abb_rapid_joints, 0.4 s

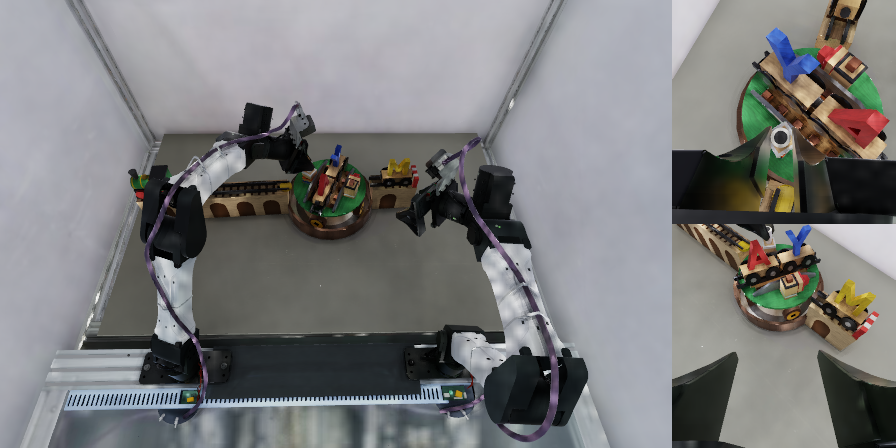R joints -5 56 51 -25 -45 -23, 294 -216 249, 66 67 -34, 71 -70 1, 84. L joints -19 123 105 -23 42 30, 497 23 162, 31 -82 -48, -94 -35 0, 19. Camera -184 -23 902, 54 -2 -84, -2 -100 2
T_ROB_R: MoveAbsJ [-4.7,55.8,51.3,-25.0,-44.8,-22.7], vmax, fine, tool0;
T_ROB_R: g_MoveTo 83.6;
T_ROB_L: MoveAbsJ [-19.5,122.9,105.4,-23.5,42.2,29.5], vmax, fine, tool0;
T_ROB_L: g_MoveTo 18.5;

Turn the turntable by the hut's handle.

T_ROB_R: g_MoveTo 84.4;
T_ROB_L: MoveAbsJ [-18.9,126.6,111.1,-28.0,45.4,32.1], vmax, fine, tool0;
T_ROB_L: g_MoveTo 0.0;
